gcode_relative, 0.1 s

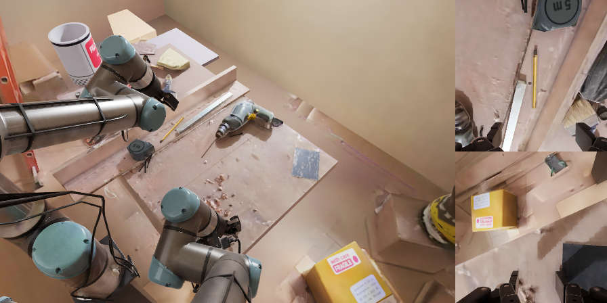R 333 49 21, 32 -14 -94, -86 39 -35, 48. L 460 503 168, 38 15 -91, -29 96 3, 87. Camera 122 -180 852, 41 44 -79, 73 -68 0

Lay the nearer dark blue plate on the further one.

T1 G91 G1 X-3.5 Y2.2 Z0.0 A0.0 B0.0 C0.0 S48.3
T2 G91 G1 X0.0 Y0.0 Z0.0 A0.0 B0.0 C0.0 S87.6
